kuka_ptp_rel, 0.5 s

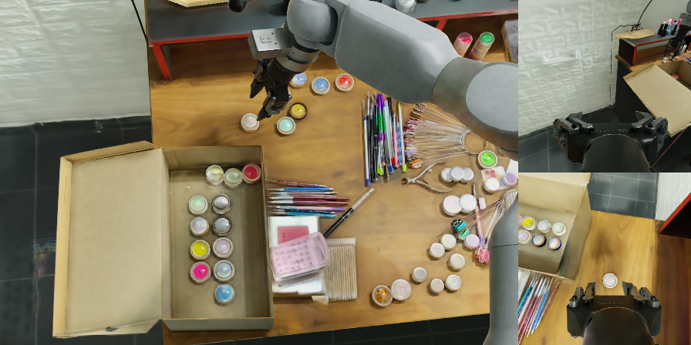R joints -153 -77 88 54 52 -16 -58, 601 -25 86, -3 35 -94, 100 9 0, 48. L joints 135 -41 -113 -91 -39 22 75, 296 595 266, 72 -37 -59, -46 -89 -1, 102. Camera 94 63 1201, 32 -6 -95, -18 -98 0

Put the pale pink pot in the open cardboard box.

R: PTP_REL {A1 -3.11, A2 -0.72, A3 0.63, A4 -1.89, A5 -0.76, A6 0.39, A7 1.83}
R: GRIP(48.3)
